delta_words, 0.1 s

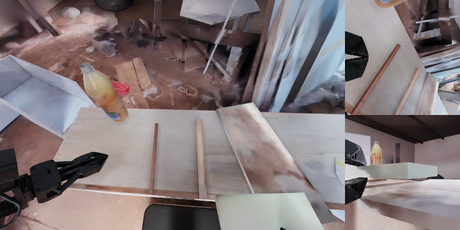R 274 500 -71, -58 0 82, 0 100 1, 18. L -249 428 121, 62 56 55, 66 0 -75, 0. Camera 560, -5 83 55, 100 6 0

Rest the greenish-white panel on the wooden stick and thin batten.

R left 31 up 1 away 3 tipaway 0 close 18 L right 0 tipaway 0
